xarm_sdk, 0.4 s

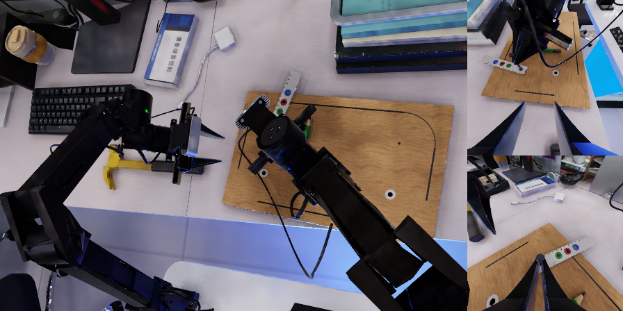R 383 143 62, 54 64 -54, 76 -65 0, 4. L 326 246 73, 3 -74 -67, -100 -3 -1, 46. Camera 156 -177 830, 18 44 -88, 14 -90 -42
right.set_servo_cartesian([383.3, 142.5, 62.0, -179.7, -57.4, 49.4])
right.set_gripper_position(35)
left.set_servo_cartesian([326.4, 245.7, 73.0, -179.0, -48.1, -89.2])
left.set_gripper_position(446)

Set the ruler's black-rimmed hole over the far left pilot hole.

right.set_servo_cartesian([383.4, 142.7, 61.7, -179.7, -57.4, 49.4])
right.set_gripper_position(196)
left.set_servo_cartesian([325.6, 251.8, 79.2, -184.3, -46.1, -81.3])
left.set_gripper_position(547)
